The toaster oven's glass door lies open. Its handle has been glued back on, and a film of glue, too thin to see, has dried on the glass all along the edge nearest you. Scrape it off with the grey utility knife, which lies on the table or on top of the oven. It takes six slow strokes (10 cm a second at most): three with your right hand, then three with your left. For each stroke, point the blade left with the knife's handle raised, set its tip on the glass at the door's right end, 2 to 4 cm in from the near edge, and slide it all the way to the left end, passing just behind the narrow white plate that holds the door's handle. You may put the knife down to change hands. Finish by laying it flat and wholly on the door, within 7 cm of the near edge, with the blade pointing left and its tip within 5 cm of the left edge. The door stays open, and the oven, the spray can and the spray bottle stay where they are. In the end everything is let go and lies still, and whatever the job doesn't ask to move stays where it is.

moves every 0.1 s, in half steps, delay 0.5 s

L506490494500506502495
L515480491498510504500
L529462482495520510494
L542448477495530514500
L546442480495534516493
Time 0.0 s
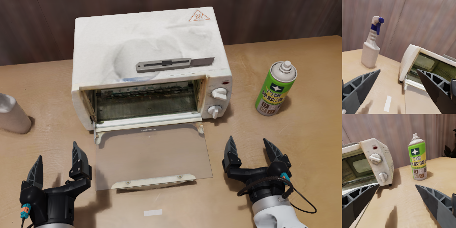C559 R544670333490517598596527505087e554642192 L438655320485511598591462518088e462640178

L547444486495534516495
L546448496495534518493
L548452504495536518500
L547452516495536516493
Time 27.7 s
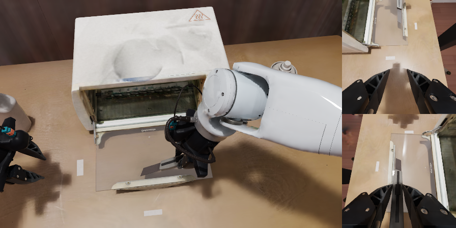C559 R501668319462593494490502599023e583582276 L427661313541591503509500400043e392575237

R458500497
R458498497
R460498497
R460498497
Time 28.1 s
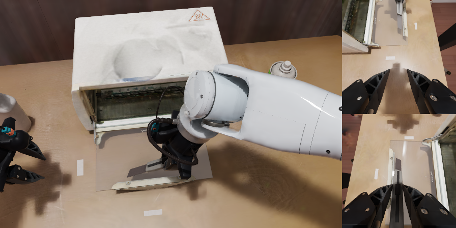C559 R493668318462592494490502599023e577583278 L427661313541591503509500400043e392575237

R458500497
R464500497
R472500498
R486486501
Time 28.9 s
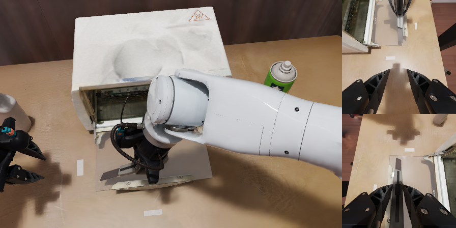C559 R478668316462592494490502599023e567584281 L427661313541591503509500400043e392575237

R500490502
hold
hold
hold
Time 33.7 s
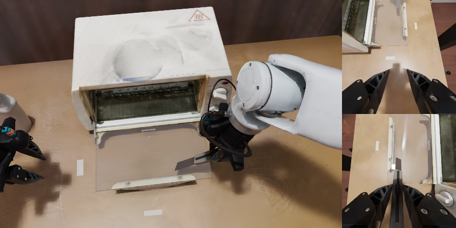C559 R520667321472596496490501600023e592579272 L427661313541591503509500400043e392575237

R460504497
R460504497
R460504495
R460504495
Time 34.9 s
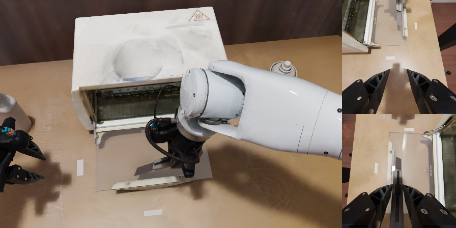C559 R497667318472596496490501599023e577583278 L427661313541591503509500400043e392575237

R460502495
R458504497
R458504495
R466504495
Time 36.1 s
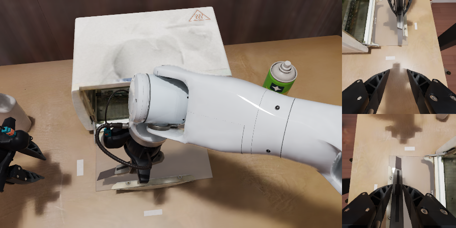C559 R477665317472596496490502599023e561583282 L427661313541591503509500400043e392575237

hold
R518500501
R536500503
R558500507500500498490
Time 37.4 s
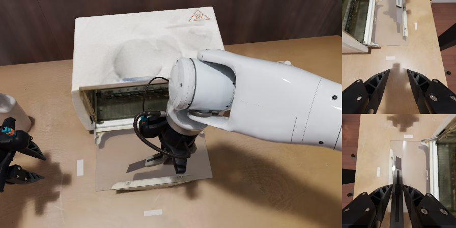C559 R501661319473596495490502599023e579577278 L427661313541591503509500400043e392575237

R576500506500500496490
R576500508
R574500508
R576502508
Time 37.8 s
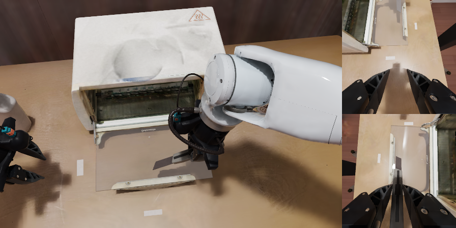C559 R514661320474597496490502599023e587575275 L427661313541591503509500400043e392575237

R574502506500500498490
R558516505
R542530505
R522536502
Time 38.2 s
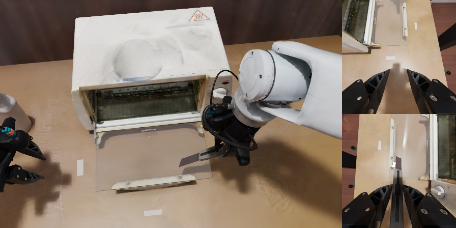C559 R529661322476597496490502599023e595573270 L427661313541591503509500400043e392575237

R510536499
R494522498
R484510497
R472504496
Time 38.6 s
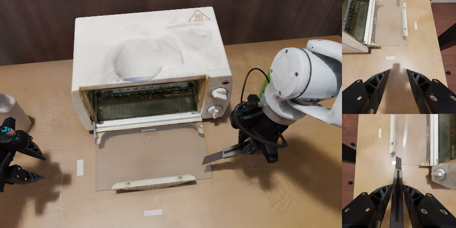C559 R540663323476597496489502599023e599573267 L427661313541591503509500400043e392575237

R462504495
R458504495
R458502495
R458502495
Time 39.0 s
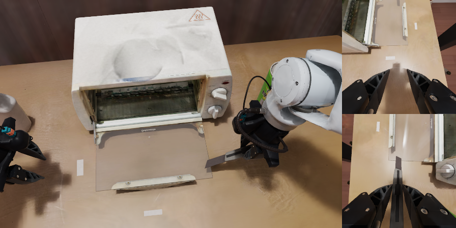C559 R540667323477597496490502599023e599575267 L427661313541591503509500400043e392575237

R458504495
R458504495
R460504495
R460502495e481518511
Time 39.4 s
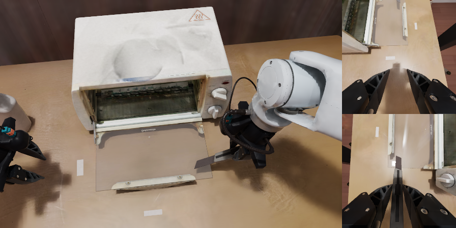C559 R533667322477597496490502599023e595575270 L427661313541591503509500400043e392575237

R460502495e479518510
R458504495
R458504495
R460504497
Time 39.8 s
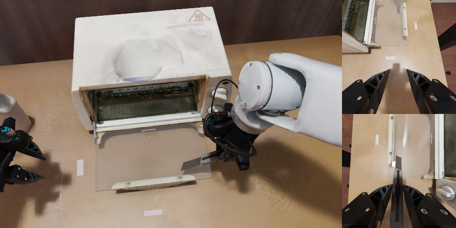C559 R524667321477597496490502599023e591576272 L427661313541591503509500400043e392575237

R460504495
R460504497
R458502497
R460502497
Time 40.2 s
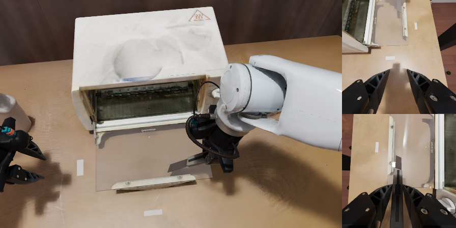C559 R517667320477597496490502599023e587579274 L427661313541591503509500400043e392575237

R460504495
R460504495
R458504495
R458502497
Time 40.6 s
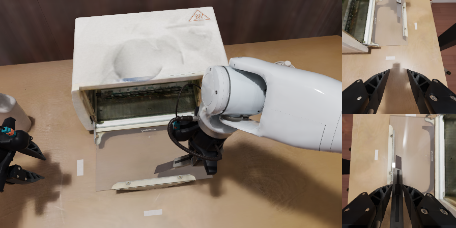C559 R509667320477597496490502599023e582580277 L427661313541591503509500400043e392575237

R460502497
R460504497
R460504495
R458504495
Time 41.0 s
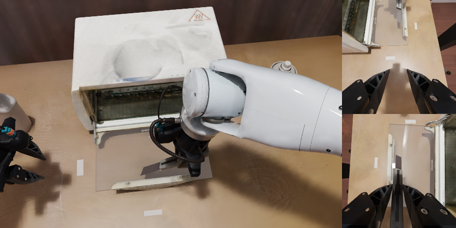C559 R501668319477597496490502599023e577581279 L427661313541591503509500400043e392575237

R460504495
R460502495
R460502497e461494507
R458502497e459492507
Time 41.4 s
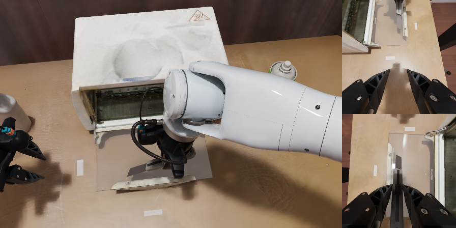C559 R493668318477597496490502599023e571582280 L427661313541591503509500400043e392575237

R462502499
R468502499
R474504498
R486490499
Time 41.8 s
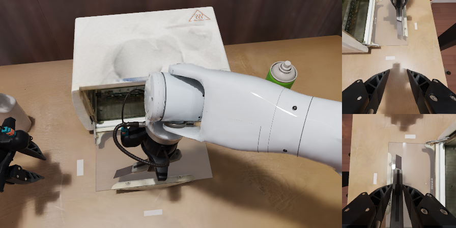C559 R485668317476597495490503599023e564583281 L427661313541591503509500400043e392575237

R494476500
R502466502
R506466502e504466502
R504482502e500474502
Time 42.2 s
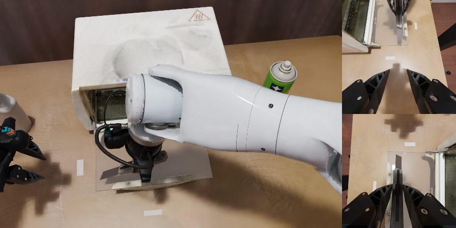C559 R478668317477597496489502599023e559581282 L427661313541591503509500400043e392575237

R504494504
hold
hold
hold
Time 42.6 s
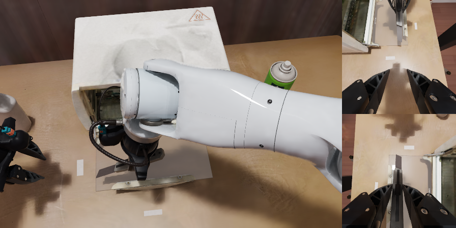C559 R478662316476597495490503599023e558579282 L427661313541591503509500400043e392575237

hold
R504508502500500504490
R510514505499502510490
R518526505498502522490
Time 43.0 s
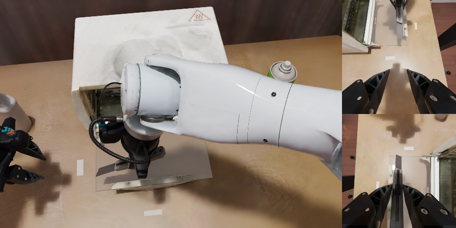C559 R478662317477597495490502599023e560577282 L427661313541591503509500400043e392575237

R520534504497502532490
R524542504495502534490
R522540502493502532490
R514528501497502518490
R512524503497502514490
R504520500499500516490
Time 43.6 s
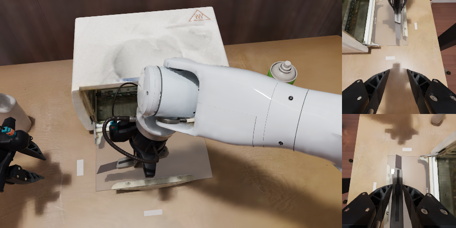C559 R481665319462593496490500599023e566581281 L427661313541591503509500400043e392575237

R512526503497502514490
R506520500497502512490
R506516500497502508490
R504516500500502506490
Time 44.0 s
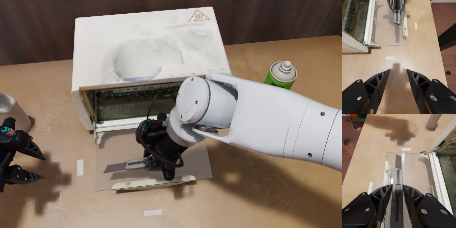C559 R482671319447585494489501599023e575588278 L427661313541591503509500400043e392575237

R500516500500500506490
R500516500500500506490
R502514500
R500508498498500502523
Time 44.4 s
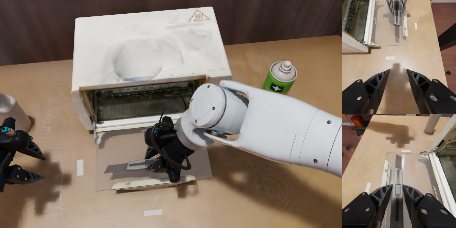C559 R484675319441580493490501600023e577592276 L427661313541591503509500400043e392575237

R500502500500500500523
R500500498500500500519
hold
hold
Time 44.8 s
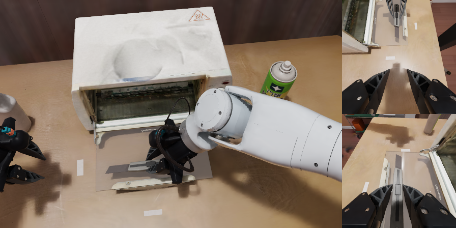C559 R484677319438578493490501600023e578594275 L427661313541591503509500400043e392575237

hold
hold
hold
hold
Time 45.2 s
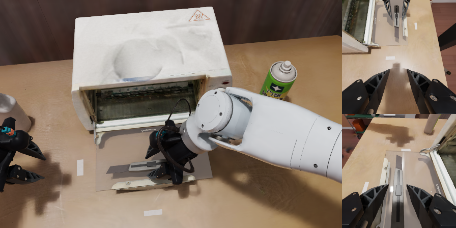C559 R485678319437578493491501600044e578594275 L427661313541591503509500400043e392575237

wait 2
R502486500
R506470500
R524452502500502502500
R540444499
R542450497500504500500
R549468494502506502500 L508500503
R561484491502506502500 L516502503500500502500
R575492490500506502500 L520502502
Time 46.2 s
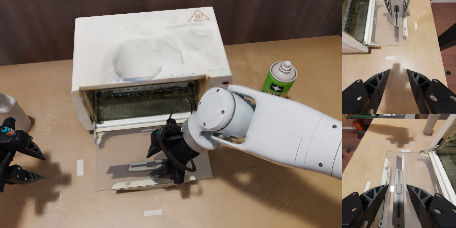C559 R487673319437578493491501600044e582592274 L427661313541591503509500400043e392575237

R547494492 L516500501
R549496492500504500500 L528502504
R559494487500506500500 L544504507500500502500
R575496490500508500500e552500452 L556504504
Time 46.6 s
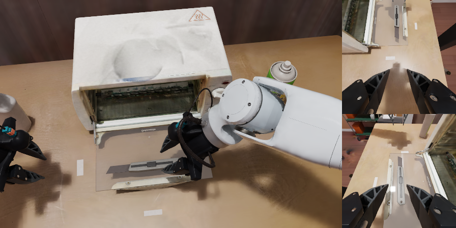C559 R498666318437577496495501600044e591588270 L429661313540591503509499400043e393575238

R549496492e535504467 L540504503500502502500
R547496490500504502500 L542504503
R559496487500504502500 L550506506500500504500
R575498488500508502500 L562506505
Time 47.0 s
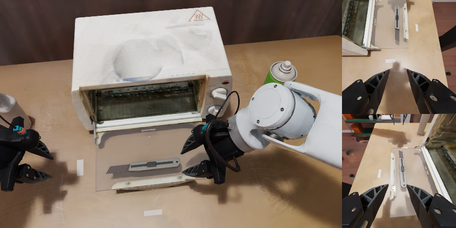C559 R509666316436577499499501600044e600587264 L434662314539592503510499400043e394575239

R549498490 L544504501
R549500488500504500500 L542506501498500502500
R559496487500504500500 L552506504
R575498486498508500500 L566506505e522518526
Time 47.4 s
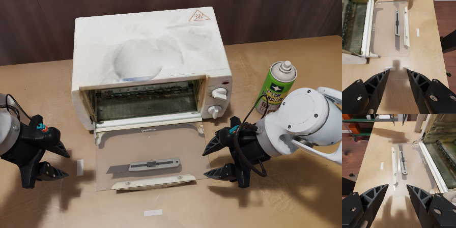C559 R521665315436576502503500600044e608586257 L443663315537593503510499400043e396576243

R549498490 L542504503500502502500e515516515
R549500490500504502500 L542506503
R559498487500504502500 L552506504498500502500
R577500486500508500500 L562506505
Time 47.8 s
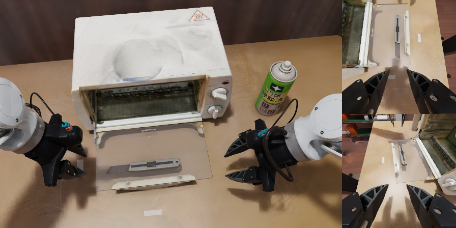C559 R533664313435576505507500600044e614584249 L452664316536593502510499400043e399577246

R551500492 L542504505
R551498490500506500500 L540508505500500502500
R561494489500506502500 L546512506
R577494488498508502500 L560512503498502502500
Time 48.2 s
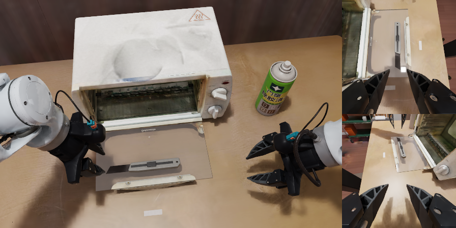C559 R544663311435575507510500599044e618582242 L462665317535594501509498400043e403579251

R551498492 L538508503
R540488497500504500500 L534508503500500502500
R536478497500504500500 L532512505
R540476501 L536514501
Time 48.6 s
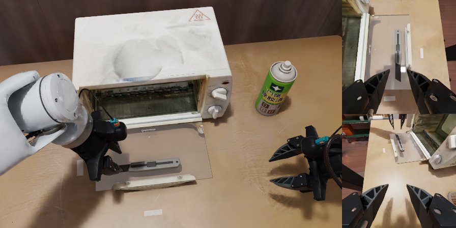C559 R556662309435575510515499599044e621580235 L471666318534594501509498400043e407580255

R530478502502504502500 L526512502498500502500
R524482502 L520508502
R520486502 L518506501e512514505
R514486503500502500500 L514508499e508514503
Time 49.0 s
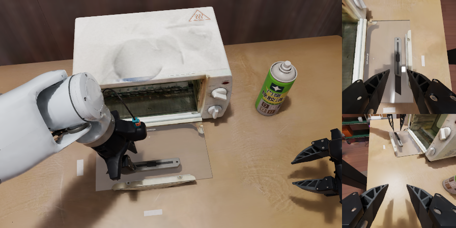C559 R566660307435575512518500598044e623578230 L479668319532595501509498400043e413581259

R512486503 L514508499
R510486503 L512506501
R510486503500502502500 L510506501
R510486505 L512506501
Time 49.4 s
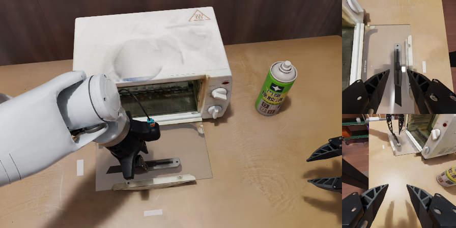C559 R571657307435575513520500598044e624577227 L483669320531595500509497400043e416583262

R508490503 L508504501
R502494502 L504502500
hold
hold
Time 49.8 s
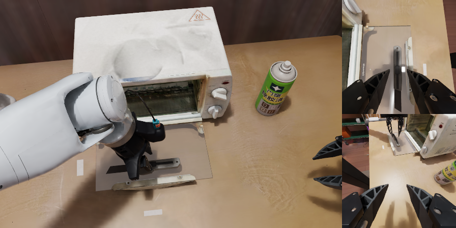C559 R573655308435575514521500598044e625576226 L486671319531595500509497400043e418585262

hold
hold
hold
hold
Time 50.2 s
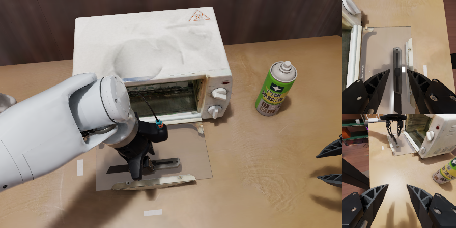C559 R574654308435574514521500598044e625576226 L487671320531595500509497400043e418585263

hold
L502506500
L502512500
L504522500
L504530502
L502526500
L500520500
L500510500500502502460
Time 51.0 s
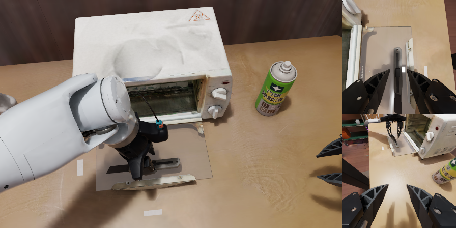C559 R574654308435574514521500598044e625576226 L487672320531595500509497401043e419586263

L498504498500502502460
L498500498500502502470
L498500500500500502478
L498500500500500500478
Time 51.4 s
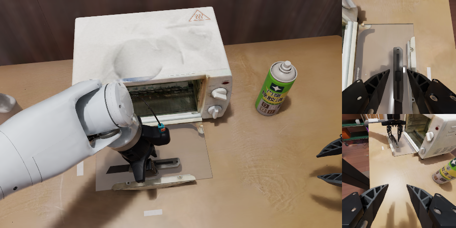C559 R574654308435574514521500598044e625576226 L488677320532595500510497401043e421588263

L498500500500500500478
L498492500
L498484500
L500470502
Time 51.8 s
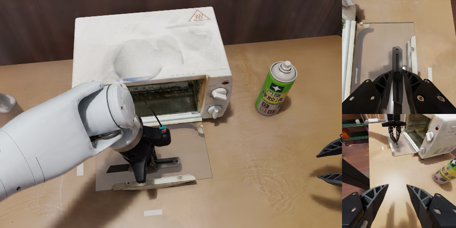C559 R574654308435574514521500598044e625576226 L488677320531595500509497400022e421588263

L500462502
L502472504
L502486504
L500496500
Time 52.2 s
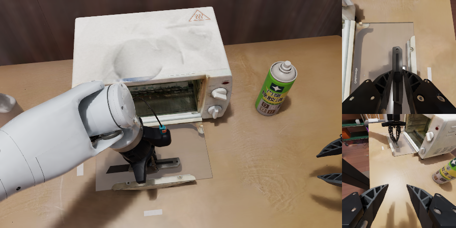C559 R574654308435574514521500598044e625576226 L488676320531595499509496400022e421587263

hold
hold
hold
hold
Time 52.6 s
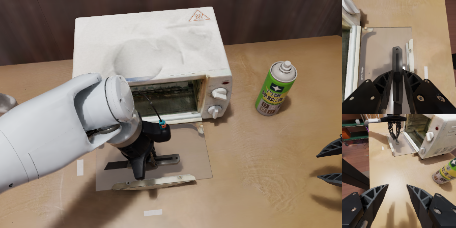C559 R574654308435574514521500598044e625576226 L488672320530595499509497400022e420585263

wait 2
L516496501500500496490
L532492503501500492490
L554490502503500488490
L570490502501500484490
L568490499501500484490
L566490503501500484490
L570490502501500482490
L572490502501500482490
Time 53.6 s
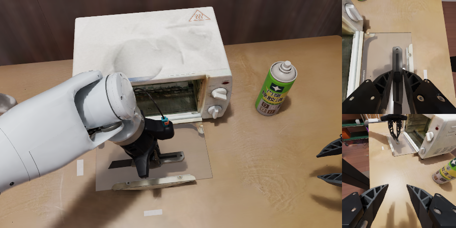C559 R574654308435574514521500598044e625576226 L493669321535594501510497401022e421586264

L570490502501500482490
L572488502501500482490
L568490499501500484490
L568490501501498484490e528532500
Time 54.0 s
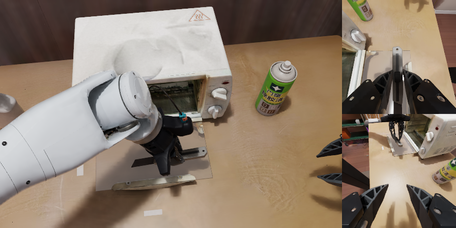C559 R574654308435574514521500598044e625576226 L509666321548588502509497400022e425590265

L572488502501498482490e532536499
L568490499499500482490
L566492501501500482490
L570490504502498480490
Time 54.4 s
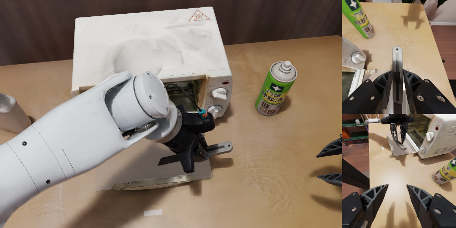C559 R574654308435574514521500598044e625576226 L521664322556582503509497400022e430593266

L562492499499500484490
L542512497499500490490
L528528498501498492490
L514536497
